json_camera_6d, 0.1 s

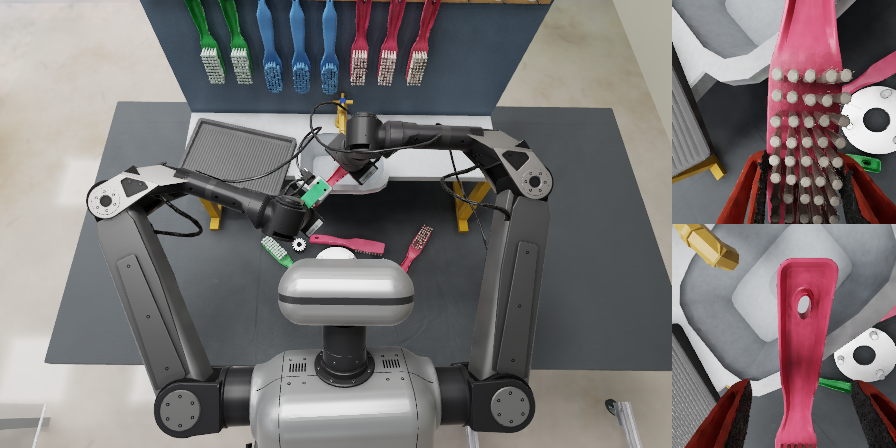R 18 -127 923, -11 7 99, 71 70 3, 54. L -76 -33 937, 7 -11 99, 72 69 3, 35. Camera 1172, 1 -41 -91
{"right": {"position": [0.018, -0.127, 0.923], "rotation": [0.692, -0.711, 0.123, 0.714, 0.700, 0.029], "gripper": 0.054}, "left": {"position": [-0.076, -0.033, 0.937], "rotation": [0.689, -0.712, -0.134, 0.721, 0.693, 0.026], "gripper": 0.035}}

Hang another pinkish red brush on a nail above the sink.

{"right": {"position": [0.018, -0.125, 0.948], "rotation": [0.697, -0.706, 0.127, 0.709, 0.705, 0.028], "gripper": 0.054}, "left": {"position": [-0.076, -0.033, 0.937], "rotation": [0.691, -0.710, -0.135, 0.719, 0.694, 0.028], "gripper": 0.000}}
